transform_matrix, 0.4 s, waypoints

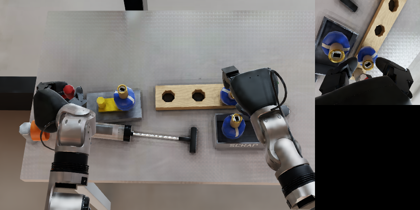R 362 -140 86, 31 17 -93, 80 49 36, 35, tips -13 60 129, -13 104 126, -47 42 59. L 378 219 74, 72 -27 -64, 34 94 -1, 21, tips 6 70 123, 7 98 130, 45 42 56. Camera 8 -4 865, 39 4 -92, 2 -100 -3
right matrix: -0.517 0.796 0.314 0.362 0.856 0.487 0.174 -0.140 -0.014 0.359 -0.933 0.086; gripper: 0.035; thumb: -0.013 0.060 0.129; index: -0.013 0.104 0.126; middle: -0.047 0.042 0.059
left matrix: -0.608 0.343 0.716 0.378 0.210 0.939 -0.271 0.219 -0.766 -0.014 -0.643 0.074; gripper: 0.021; thumb: 0.006 0.070 0.123; index: 0.007 0.098 0.130; middle: 0.045 0.042 0.056

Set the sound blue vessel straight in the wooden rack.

right matrix: -0.520 0.794 0.315 0.363 0.854 0.493 0.167 -0.138 -0.023 0.356 -0.934 0.086; gripper: 0.005; thumb: -0.011 0.069 0.128; index: -0.011 0.098 0.125
left matrix: -0.610 0.341 0.715 0.378 0.210 0.940 -0.269 0.219 -0.764 -0.014 -0.645 0.073; gripper: 0.005
